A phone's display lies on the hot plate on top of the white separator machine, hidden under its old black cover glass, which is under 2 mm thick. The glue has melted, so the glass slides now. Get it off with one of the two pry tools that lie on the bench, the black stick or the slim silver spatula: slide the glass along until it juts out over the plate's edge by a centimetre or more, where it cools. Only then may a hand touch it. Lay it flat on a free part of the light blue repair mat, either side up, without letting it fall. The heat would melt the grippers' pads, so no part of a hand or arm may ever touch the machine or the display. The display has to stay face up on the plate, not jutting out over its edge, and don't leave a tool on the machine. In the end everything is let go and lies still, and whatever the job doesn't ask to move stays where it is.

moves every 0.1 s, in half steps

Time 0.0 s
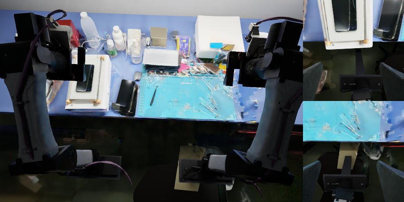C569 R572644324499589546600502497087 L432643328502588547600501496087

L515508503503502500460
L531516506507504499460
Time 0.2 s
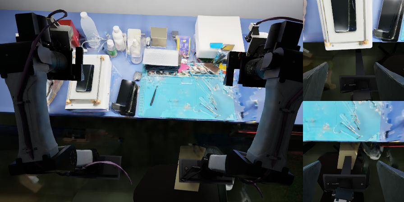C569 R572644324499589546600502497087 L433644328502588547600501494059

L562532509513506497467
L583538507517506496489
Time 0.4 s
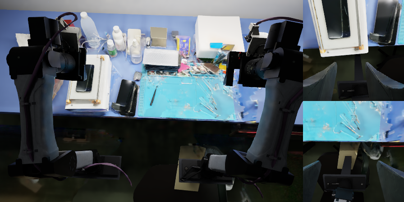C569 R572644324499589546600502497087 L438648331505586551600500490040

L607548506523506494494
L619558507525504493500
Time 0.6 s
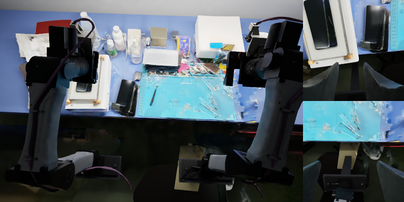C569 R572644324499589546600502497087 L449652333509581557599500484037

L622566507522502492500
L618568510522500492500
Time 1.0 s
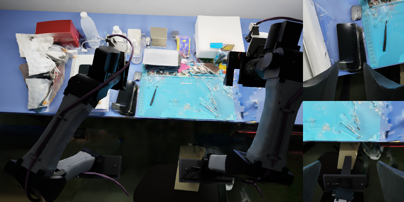C569 R572644324499589546600502497087 L473664336519571568597498475037

L608574513525498495500
L601582516523498497500
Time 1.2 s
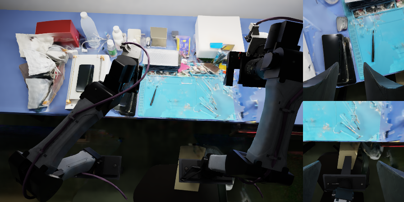C569 R572644324499589546600502497087 L482667337522565573596498472037

L587606515516496500500
L576622511513496503500
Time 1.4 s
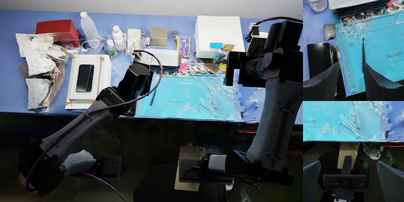C569 R572644324499589546600502497087 L494677340526558577595497470037

L555632507508496504500
L541634503505496506500
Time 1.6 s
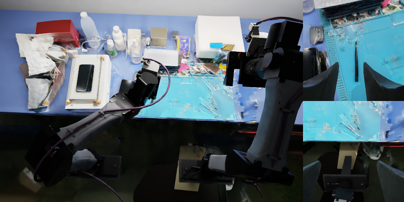C569 R572644324499589546600502497087 L500687341527555579595498469037

L523632500501494507500
L516626497498494507500
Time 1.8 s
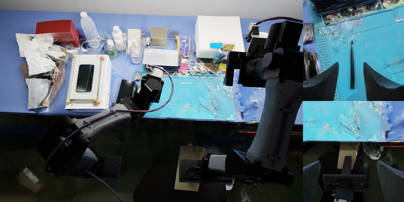C569 R572644324499589546600502497087 L503698341526555580595499469037

L505600496498494504500
L501576494498496504500
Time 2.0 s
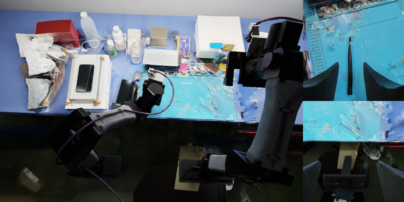C569 R572644324499589546600502497087 L504706341525555579595500470037

L496542495
L496522495
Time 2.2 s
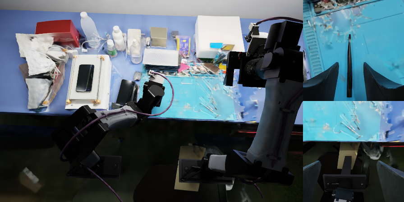C569 R572644324499589546600502497087 L504709341525556579595500470037

L496510495
L497508497
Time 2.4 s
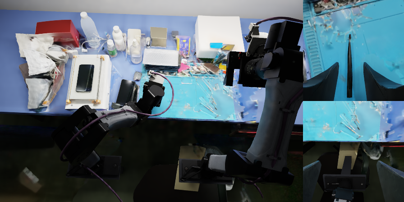C569 R572644324499589546600502497087 L504709341525556579595500470037

L496508495
L496508495
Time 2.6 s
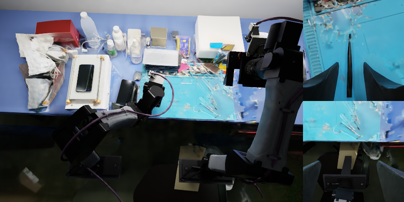C569 R572644324499589546600502497087 L504709341524556580596500471037

L497506497
hold
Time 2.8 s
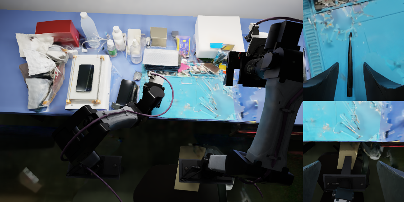C569 R572644324499589546600502497087 L503710341524556580596501471037

hold
hold
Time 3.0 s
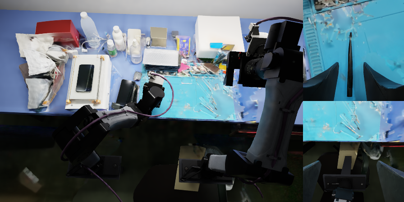C569 R572644324499589546600502497087 L503710341523556580596501471037

hold
L500512500
L497524500
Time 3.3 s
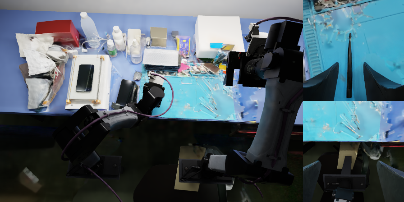C569 R572644324499589546600502497087 L504710341524555580596500471037

L496532498
L493532498
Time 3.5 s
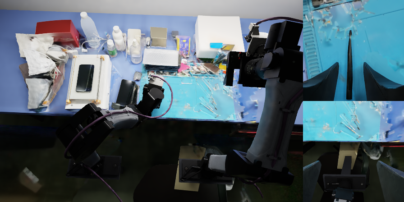C569 R572644324499589546600502497087 L503713341524555580596500471037

L497524500
L497522500
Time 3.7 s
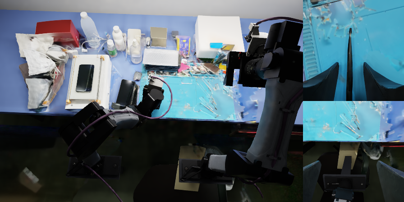C569 R572644324499589546600502497087 L503715341524555580596500471037

L498514501
L496514498
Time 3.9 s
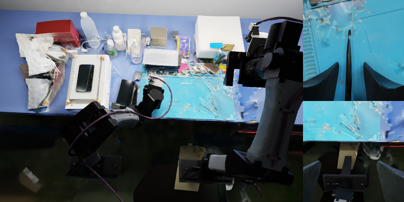C569 R572644324499589546600502497087 L504715341524554581596500471037

L495512497
L493514495
L493514495
L493514495
L495512497
L495512497
L495512497
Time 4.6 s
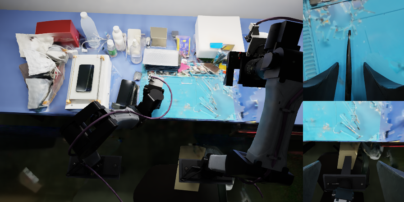C569 R572644324499589546600502497087 L504715341524554581596500471037

L495512497497502503463
L495512497497502503463
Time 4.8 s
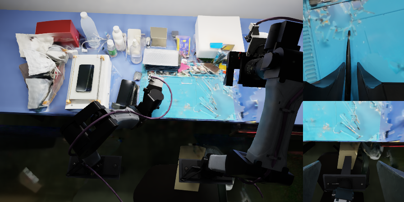C569 R572644324499589546600502497087 L504715341524554581596499472012

L493512495495502504484
L497512493495504504495
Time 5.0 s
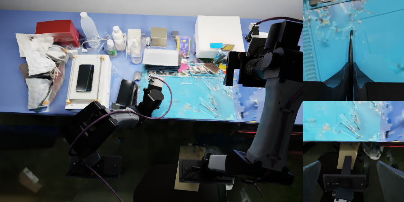C569 R572644324499589546600502497087 L504715341524554581596499472006

L498510494497504503495
L498510494497504503495
L497496493495504504495
L497480493495502504495
